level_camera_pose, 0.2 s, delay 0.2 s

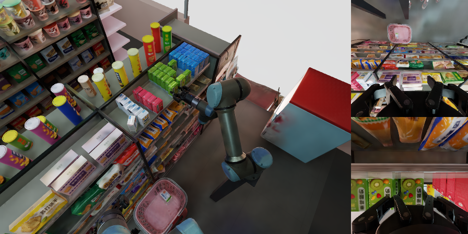R -10 990 847, -79 2 62, -62 0 -79, 62. L -240 741 55, -38 88 29, -61 0 -79, 88. Camera 1055, 0 85 53, 100 0 0
R498748462421502562438500421062 L440685264462588529439500421088

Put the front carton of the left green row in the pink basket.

R498745462422502562438499422045
